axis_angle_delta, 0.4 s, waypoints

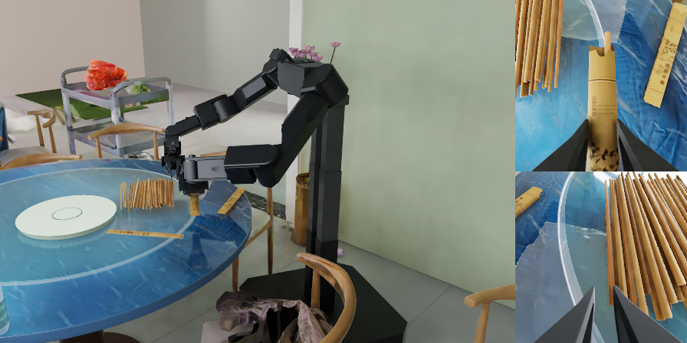R 575 -264 64, 12 80 -59, 99 -14 0, 18. L 554 56 115, -12 -63 -77, -98 18 0, 28. Base. Camera 863 1727 813, -30 -89 -34, -95 31 0

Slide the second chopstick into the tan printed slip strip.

right position: -0.2 0.2 -0.8; rotation: 0.77 0.59 0.23 0.6; gripper: 1.9
left position: 0.0 0.0 0.0; rotation: 0.92 -0.30 0.24 0.1; gripper: 2.2
base: 0.0 0.0 0.0
